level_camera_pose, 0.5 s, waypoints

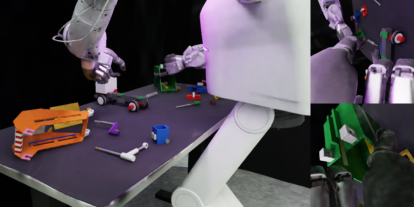R 64 228 1514, -27 26 93, 96 0 28, 91, tips -52 -42 201, -53 -150 200, -18 -75 99, 1 -78 91, 19 -87 80. L -121 155 1002, 77 44 45, -62 67 41, 21, tips -42 81 195, -40 109 195, -17 75 101, 3 76 93, 21 82 84. Camera 338, 0 26 97, 100 0 0
R516557629473526593596500528091t500500500i500500500m500500500r500500500l500500500 L470539501577544545438567541021t500500500i500500500m500500500r500500500l500500500

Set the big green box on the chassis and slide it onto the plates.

R516557629473526593596500528053t502494501i502503501 L470539501577544545438567541022t500501500
